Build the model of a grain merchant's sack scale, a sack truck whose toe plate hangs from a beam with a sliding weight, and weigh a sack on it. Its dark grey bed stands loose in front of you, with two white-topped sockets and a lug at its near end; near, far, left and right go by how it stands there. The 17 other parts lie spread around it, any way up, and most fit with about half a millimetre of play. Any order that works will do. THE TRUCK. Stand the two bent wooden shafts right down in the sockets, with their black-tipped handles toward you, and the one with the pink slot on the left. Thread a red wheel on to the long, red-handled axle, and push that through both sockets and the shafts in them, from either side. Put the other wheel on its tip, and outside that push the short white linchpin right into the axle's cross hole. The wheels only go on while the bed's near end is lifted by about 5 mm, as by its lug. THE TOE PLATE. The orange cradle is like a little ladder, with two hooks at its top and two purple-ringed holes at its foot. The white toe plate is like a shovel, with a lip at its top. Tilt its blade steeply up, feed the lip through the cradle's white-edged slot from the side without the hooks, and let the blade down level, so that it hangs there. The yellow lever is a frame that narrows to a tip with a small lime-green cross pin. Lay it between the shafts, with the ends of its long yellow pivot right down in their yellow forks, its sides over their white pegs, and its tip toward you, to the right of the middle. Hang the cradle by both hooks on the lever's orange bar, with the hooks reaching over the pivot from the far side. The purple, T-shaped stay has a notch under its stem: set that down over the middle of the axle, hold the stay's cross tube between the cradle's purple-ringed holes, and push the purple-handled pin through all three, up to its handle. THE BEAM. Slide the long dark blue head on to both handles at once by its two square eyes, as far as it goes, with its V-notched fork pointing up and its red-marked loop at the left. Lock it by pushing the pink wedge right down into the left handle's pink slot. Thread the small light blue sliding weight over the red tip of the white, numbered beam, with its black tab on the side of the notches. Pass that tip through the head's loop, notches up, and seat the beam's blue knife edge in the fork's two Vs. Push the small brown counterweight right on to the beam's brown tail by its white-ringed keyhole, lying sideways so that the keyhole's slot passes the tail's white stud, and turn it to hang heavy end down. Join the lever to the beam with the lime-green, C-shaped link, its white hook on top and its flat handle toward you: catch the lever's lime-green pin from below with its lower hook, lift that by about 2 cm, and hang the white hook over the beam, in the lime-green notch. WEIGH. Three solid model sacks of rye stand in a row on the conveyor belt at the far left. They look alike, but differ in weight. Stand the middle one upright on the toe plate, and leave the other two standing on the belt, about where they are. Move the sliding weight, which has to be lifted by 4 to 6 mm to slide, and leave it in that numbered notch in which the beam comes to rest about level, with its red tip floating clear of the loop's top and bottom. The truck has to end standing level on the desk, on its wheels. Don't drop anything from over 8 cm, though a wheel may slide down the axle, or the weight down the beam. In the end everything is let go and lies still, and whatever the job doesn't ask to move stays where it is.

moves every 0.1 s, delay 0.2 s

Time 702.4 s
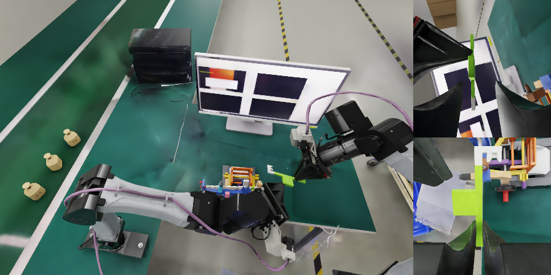C553 R565655328431572494507515599007 L549652317585535540468594487038

L506493505
L506494505
L505495504
L503498502
hold
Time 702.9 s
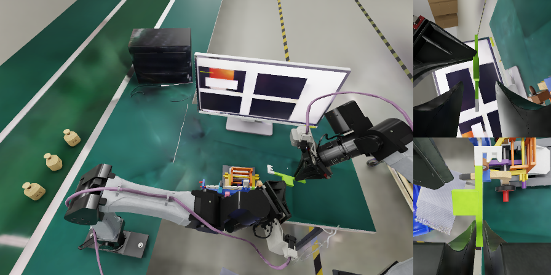C553 R565655328431572494507515599007 L551651318585534540469594486038

hold
hold
L504501505501499499500
L507503509
L506505509502500500500
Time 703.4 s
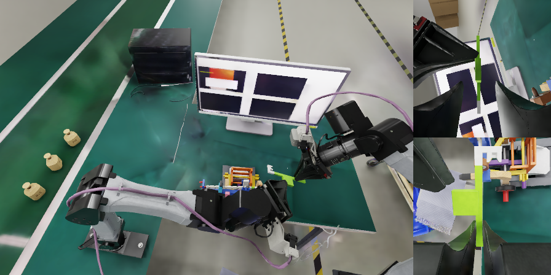C553 R565655328431572494507515599007 L551651319585533540470594487038

L506505507
L506503505
L506504505
L506503505
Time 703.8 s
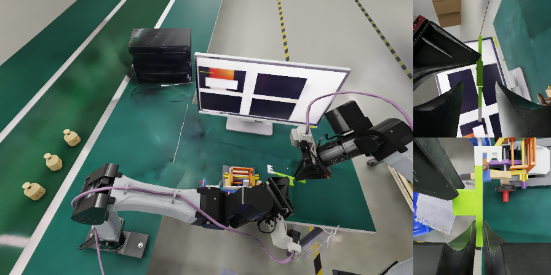C553 R565655328431572494507515599007 L554652322585532541471595488038

L506503505
L506502505
L504502504
L502501502
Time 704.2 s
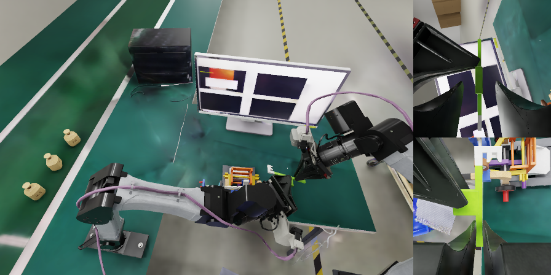C553 R565655328431572494507515599007 L556653324585532541470595488038

hold
hold
hold
hold
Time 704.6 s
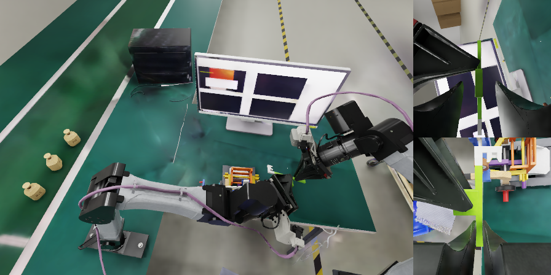C553 R565655328431572494507515599007 L556653324586532541470595488038

L500501500500499500462
L500500500500499500462
L500501500500499500483
L500499500501500500494
L500499500501500500494
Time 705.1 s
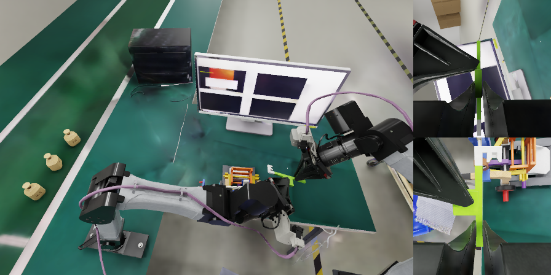C553 R565655328431572494507515599007 L557653324585532541470595488007

L500500500501500500494
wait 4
R500500500499500500514
R500499500499500500514
R500499500499500500511
L498502500
R500497499 L498503500
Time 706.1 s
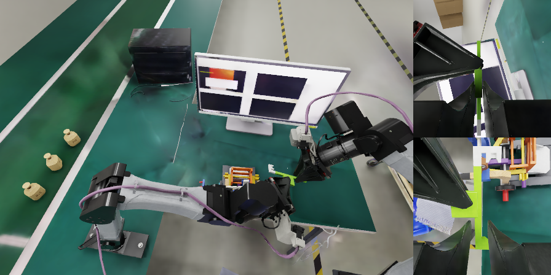C553 R565656329431572494508516598020 L557652324586531541471595490007

R500497500 L498502500
R504490501 L498502500
R509483503502500501500 L498502500
R511477506503500501500
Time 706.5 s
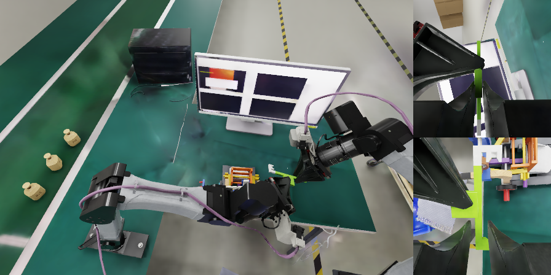C553 R565655328431572493508517598020 L557653324586531541471595490007

R513476508503500501500
R515485502504499501500
R518494494504499502500
R522498486503499501500
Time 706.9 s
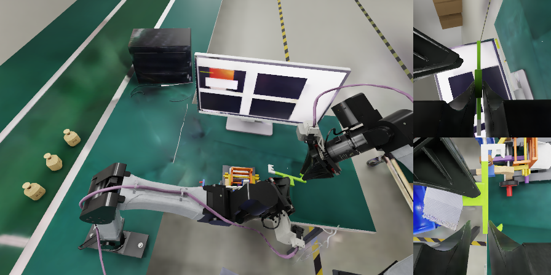C553 R568649327431572493509518598020 L557653324586531541470595490007

R524496481504499501500
R522494481505499502500
R519496483504499501500
R514498489503499501500
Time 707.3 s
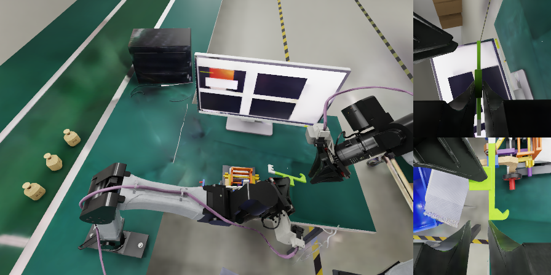C553 R574648323431572493509517598020 L557653324586531541470595489007

R512500492
R511500492
R512500491
R512498491503499501500
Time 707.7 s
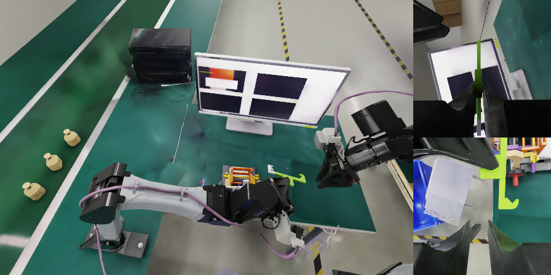C553 R576648320431572493509517598020 L557653324586532541470595489007

R512498491
R512499491
R510499492
R508499495
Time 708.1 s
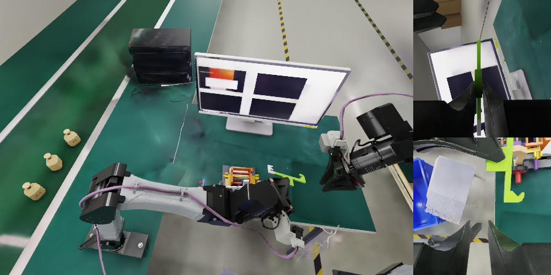C553 R579648318431572493508517598020 L557653324585532541470595489007

R506500496
R506500497
R506500497
R505500497
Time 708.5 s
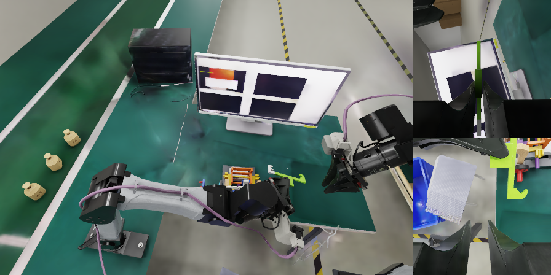C553 R579648317431572493508517598020 L557653324585532541470595489007

R504499498
R502500499
hold
hold
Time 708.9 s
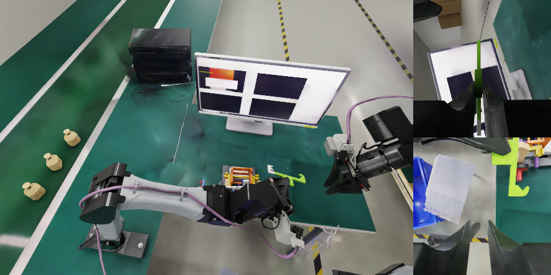C553 R580647316430572495508515599020 L557653324585532541470595489007

hold
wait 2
R496497497503498502500 L502488496500500502494
R491494494505495505500 L505477493500500505494
R488490492508493507500 L506457493500500503494
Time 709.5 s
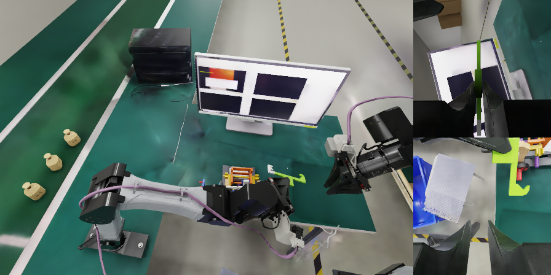C553 R580648316430572495507515599020 L556655324584535541467594489007

R485489489509491508500 L508443490500500500494
R485489488508490508500 L506450490500499502494
R485489487508490508500 L500456490500499503494
R485489487508490508500 L497462491500499504494
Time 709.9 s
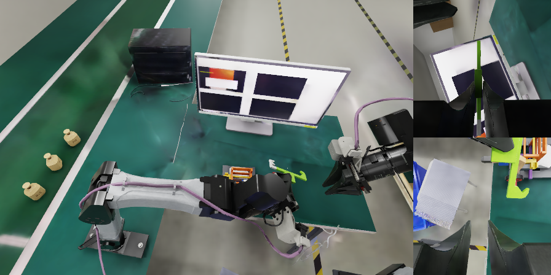C553 R577644314425567497500505600020 L554639322582542540459591489007

R486490486507490508500 L496469491500499506494
R487490486507491508500 L489479488501498511494
R488490487507491508500 L482489484501498515494
R491493490504493505500 L490497488501498511494
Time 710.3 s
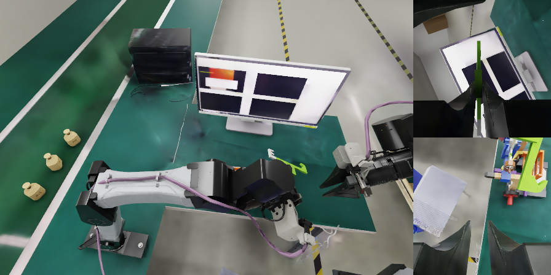C553 R573641311420560497492495600020 L548626319577550540450586489007

R493497493502495503500 L495511489502498511494
R495500497501497501500 L493528489503498516494
R496500497 L493542486504498520494
R496500498 L497544486504499519494
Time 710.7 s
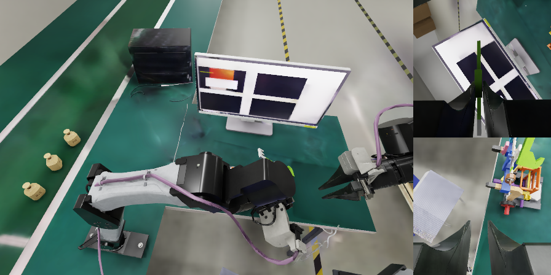C553 R572639309418557495488490599020 L539626315567562542436576490007

R496500498 L500537490503498514494
R497500499 L499542492504498515494
L498549492505499518494
L498550491505499518494
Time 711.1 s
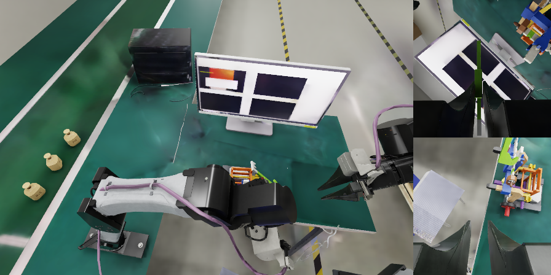C553 R571639309418557494486490599020 L536634312556570544425565492007

L498551491506499519494
L496552491507499519494
L496548493507500518494
L495549494508500519494
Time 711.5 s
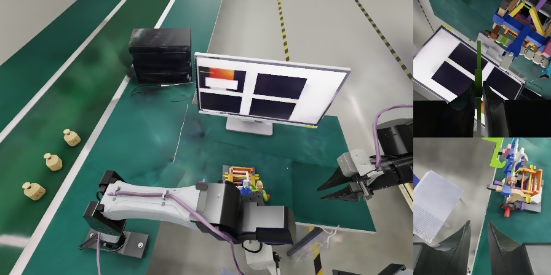C553 R571639309418557494486490598020 L532647309542577547414550495007

L494550494509500520494
L496543495508500517494
L498545495509501518494
L498547496510501519494
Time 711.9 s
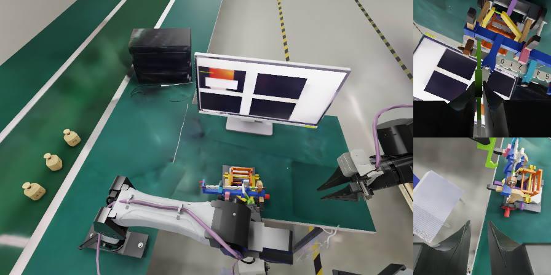C553 R571639309418557494486490598020 L529658306528581552406534498007

L500541497509501516494
L507544498509501516494
L512545499509502517494
L515543499509502516494
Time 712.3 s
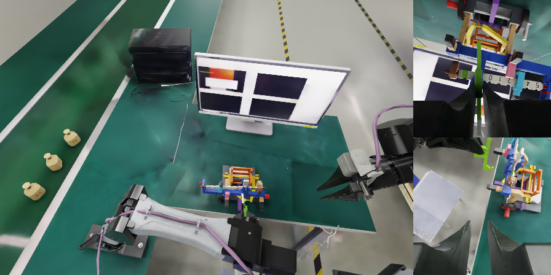C553 R571639309418557494486490598020 L529669305517580557402520501007

L517539502508502513494
L517530505507503510494
L516526508506503508494
L513523509506503508494
